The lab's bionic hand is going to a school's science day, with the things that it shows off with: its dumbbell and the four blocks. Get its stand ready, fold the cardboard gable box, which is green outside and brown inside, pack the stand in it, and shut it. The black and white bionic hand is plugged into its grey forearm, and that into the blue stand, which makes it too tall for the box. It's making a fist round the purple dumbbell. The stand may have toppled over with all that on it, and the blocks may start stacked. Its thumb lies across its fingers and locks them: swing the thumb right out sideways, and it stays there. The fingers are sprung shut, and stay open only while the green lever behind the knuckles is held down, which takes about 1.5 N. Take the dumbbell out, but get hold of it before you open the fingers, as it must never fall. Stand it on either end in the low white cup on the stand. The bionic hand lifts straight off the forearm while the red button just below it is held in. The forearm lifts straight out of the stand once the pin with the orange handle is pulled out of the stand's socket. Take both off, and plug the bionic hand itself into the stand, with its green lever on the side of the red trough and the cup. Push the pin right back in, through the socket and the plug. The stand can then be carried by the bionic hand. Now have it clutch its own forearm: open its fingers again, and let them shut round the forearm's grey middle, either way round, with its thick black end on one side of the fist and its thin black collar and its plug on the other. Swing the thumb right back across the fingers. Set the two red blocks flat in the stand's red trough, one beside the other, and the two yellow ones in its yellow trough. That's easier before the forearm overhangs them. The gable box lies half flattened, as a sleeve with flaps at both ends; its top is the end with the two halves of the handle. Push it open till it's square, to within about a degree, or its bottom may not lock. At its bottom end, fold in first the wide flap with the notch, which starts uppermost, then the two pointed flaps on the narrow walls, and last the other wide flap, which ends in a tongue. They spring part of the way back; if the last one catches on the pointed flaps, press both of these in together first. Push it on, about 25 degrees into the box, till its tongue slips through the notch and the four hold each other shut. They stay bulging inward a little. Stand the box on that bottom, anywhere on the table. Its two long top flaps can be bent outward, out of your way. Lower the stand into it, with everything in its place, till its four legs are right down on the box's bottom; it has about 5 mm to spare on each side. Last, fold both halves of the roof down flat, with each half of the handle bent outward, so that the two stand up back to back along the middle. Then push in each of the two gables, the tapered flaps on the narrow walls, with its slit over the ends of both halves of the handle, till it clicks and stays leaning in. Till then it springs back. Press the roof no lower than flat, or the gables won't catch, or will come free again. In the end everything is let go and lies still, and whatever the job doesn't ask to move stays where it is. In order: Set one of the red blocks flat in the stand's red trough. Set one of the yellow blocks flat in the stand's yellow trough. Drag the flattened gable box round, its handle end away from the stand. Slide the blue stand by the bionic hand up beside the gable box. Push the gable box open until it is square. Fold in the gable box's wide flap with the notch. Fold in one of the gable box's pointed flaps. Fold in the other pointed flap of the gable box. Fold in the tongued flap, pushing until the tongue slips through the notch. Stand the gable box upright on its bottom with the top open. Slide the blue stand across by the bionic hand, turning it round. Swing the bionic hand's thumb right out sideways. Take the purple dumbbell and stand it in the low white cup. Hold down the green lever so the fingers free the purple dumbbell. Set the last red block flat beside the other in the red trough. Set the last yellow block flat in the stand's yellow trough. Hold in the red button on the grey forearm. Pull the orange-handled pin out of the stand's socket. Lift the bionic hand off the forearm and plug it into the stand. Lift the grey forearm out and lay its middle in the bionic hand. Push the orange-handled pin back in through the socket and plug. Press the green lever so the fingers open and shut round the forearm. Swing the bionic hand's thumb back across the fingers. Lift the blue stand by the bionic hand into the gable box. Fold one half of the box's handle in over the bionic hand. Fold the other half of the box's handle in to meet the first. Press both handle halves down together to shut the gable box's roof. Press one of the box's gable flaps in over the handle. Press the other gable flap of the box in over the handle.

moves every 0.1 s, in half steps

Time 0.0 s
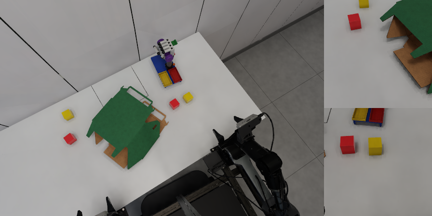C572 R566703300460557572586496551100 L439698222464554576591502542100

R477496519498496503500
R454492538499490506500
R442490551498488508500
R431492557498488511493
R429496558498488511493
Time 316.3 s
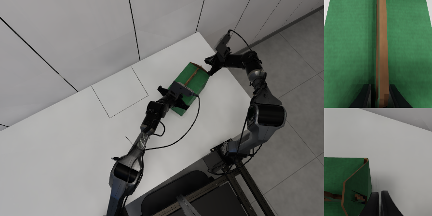C572 R552707380441568544559498581000 L522719342545568558579500438013

R527496518
R525498517
R523498516
R523498516
R519500511
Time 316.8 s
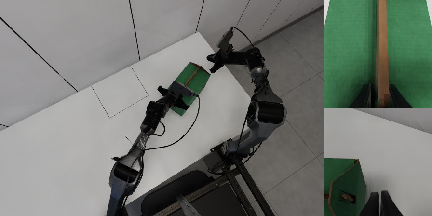C572 R555706382441568544559498581000 L522719342545568558579500438013

R517502507
R514504504
R513504505
R513504505
R511504504
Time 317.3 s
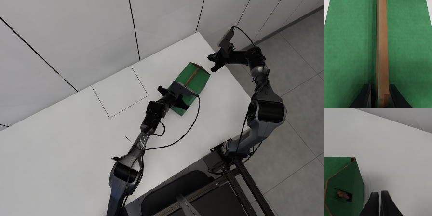C572 R556706383442568544559498581000 L522719342545568558579500438013

R506502501
hold
hold
hold
R514488496502502501515 L500494500
R526476492502502504515 L500488500
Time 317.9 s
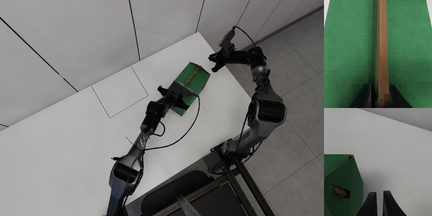C572 R558706383442569544559499580009 L522719342545568558579500438013

R535466488504500505526 L498458499
R534456485506500506516 L499432497
R531450486508498507523 L498414496
R530448485509498508516 L496412495
R529448487509498508522 L496448495
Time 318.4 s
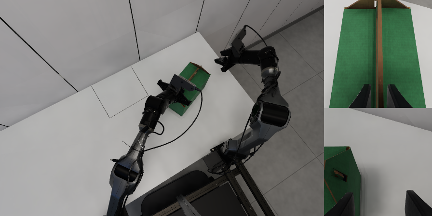C572 R566700381440566545560500580048 L523702343546566559578500438013

R530448485509498508515 L497486494
R515460490509498505507 L498512496494500503500
R504472493507498504500 L498520499
R497482498506498501500 L500514500
R494484499506498501500 L500508500
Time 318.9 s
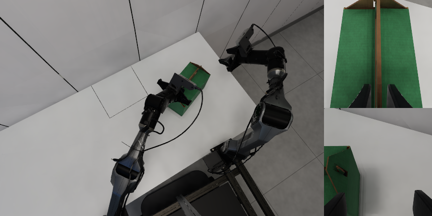C572 R570696379439564546560500580059 L523702342546568557578500438013

R493484500506498501500 L497504501
R493484500
R493488500 L483504481501500498500
R496492500 L481504477
R498496499 L468500460506500497500
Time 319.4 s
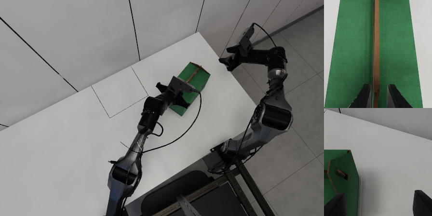C572 R569694379438563547560499580059 L521705338545570555578499438013

L465488461510500494500
L457484451513500494500
L456484448511500493500
L458488449510500494500
L473488468508500495500
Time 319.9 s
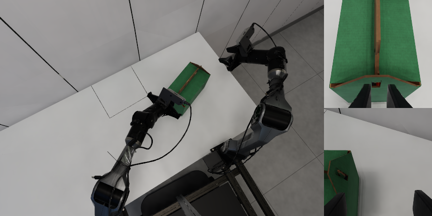C572 R569694379438563547560498580059 L512705328547567558578499438013

L484504484506500497506
L492516493505498496506
L496524495
L498522496
L497514498
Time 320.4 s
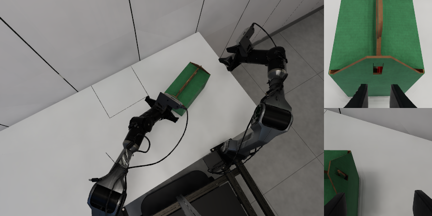C572 R569694379438563547560498580059 L510710326547566559579499438019

L497510498
L497508498
L497510498
L496510500
L496506500
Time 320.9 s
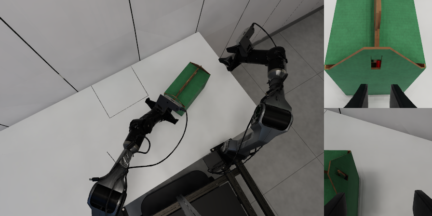C572 R569694379438563547560498580059 L510713325548565559578499438019

hold
hold
hold
hold
L498496499
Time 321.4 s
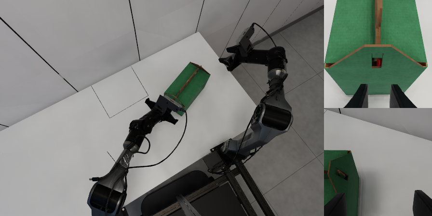C572 R569694379438563547560498580059 L510713325548565559578499438019

L500496500
L500494500
hold
hold
hold
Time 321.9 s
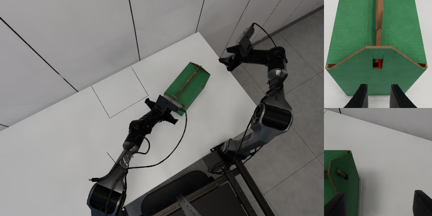C572 R569694379438563547560498580059 L510713325548564560579499438019

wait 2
L512500519
L526498539
L530500543
L529508533
L529514522
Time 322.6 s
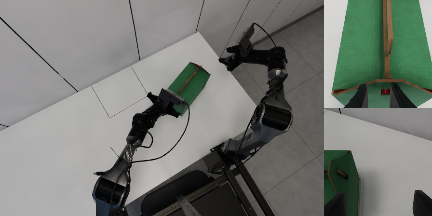C572 R569694379438563547560498580059 L513711333547563562579500439019

L529512522
L527510521
L527510521
L527508518
L527508518
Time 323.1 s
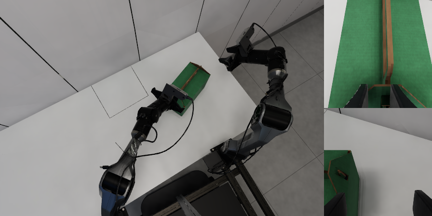C572 R569694379438563547560498580059 L517711338548563562579500439019

L520510509
L512510503
L508512498
L508512498
L492506479
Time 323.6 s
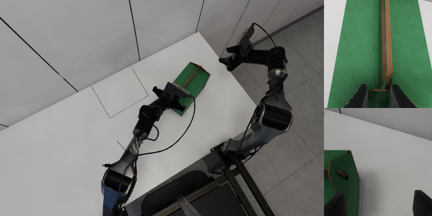C572 R569694379438563547560498580059 L518711339547563561579500439019

L478500459
L468494448
L465482456
L468480467
L476486481
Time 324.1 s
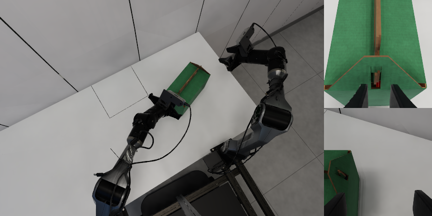C572 R569694379438563547560498580059 L513710330548565559578499438019

L481490484
L483492485
L484490484
L485490486
L487490487
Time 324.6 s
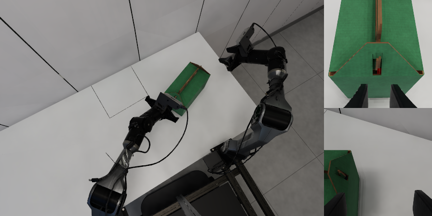C572 R569694379438563547560498580059 L510709326548565559578499438019

L487492487
L486492489
L488492493
L490494497
L496496500
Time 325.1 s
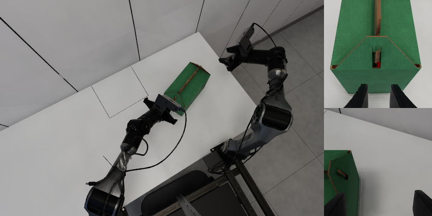C572 R569694379438563547560498580059 L509708324548565559578499438019

L496496500
L497496501
L497498501
L497498501
hold
hold
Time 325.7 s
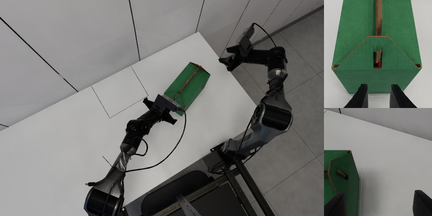C572 R569694379438563547560498580059 L508708324548564560579499438019

hold
hold
L490488489502502501515
L479476476502502501515
L473466468502500501523
L474462461499500502516
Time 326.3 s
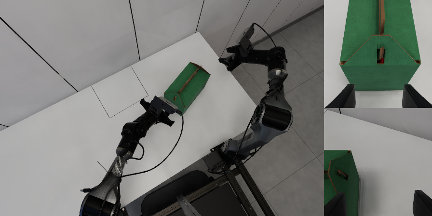C572 R569694379438563547560498580059 L505703321548563562579501438045

L475466460497502501523
L474470457495502501516
L472474458495502501523
L472474458495502501516
L481486470496502502508
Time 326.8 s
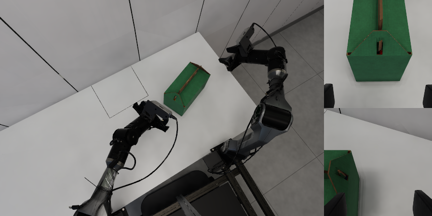C572 R569694379438563547560498580059 L499694314548562562579500438079

L492498482
L499508490
L500510493
L500508496
L500508496
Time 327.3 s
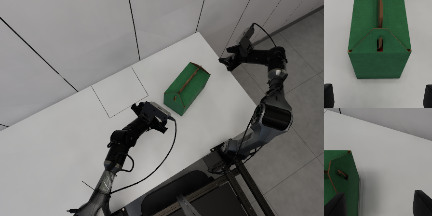C572 R569694379438563547560498580059 L498694312548563562579501438079

L500506496
L501504498
hold
hold
hold
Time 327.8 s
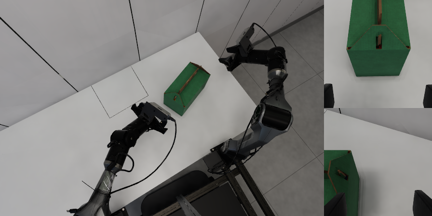C572 R569694379438563547560498580059 L498695312548564560578501438079

hold
hold
hold
hold
hold
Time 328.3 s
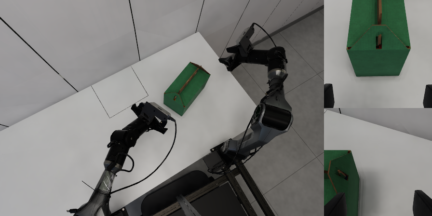C572 R569694379438563547560498580059 L498695312548564560578500438079

hold
hold
hold
hold
hold
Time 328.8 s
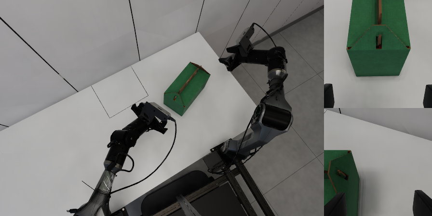C572 R569694379438563547560498580059 L498695312548564560578500438079

done
